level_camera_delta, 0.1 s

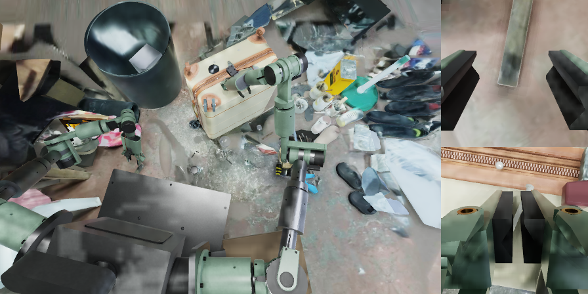R 32 784 450, -33 85 42, 78 -1 62, 5. L -469 1190 192, -18 85 -50, -94 0 35, 49. Camera 1311, 1 97 23, 100 -1 0

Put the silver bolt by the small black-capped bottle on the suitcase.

R500500500500500500495 L500500500500500500501
